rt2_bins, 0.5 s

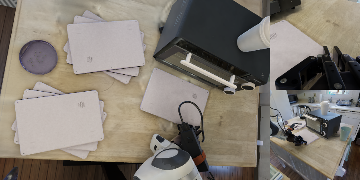R 350 -240 24, 37 -82 -44, -91 -41 0, 15. Camera 454 202 735, 7 -26 -96, -3 -97 26

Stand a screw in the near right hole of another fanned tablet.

0 120 148 149 178 151 131 213
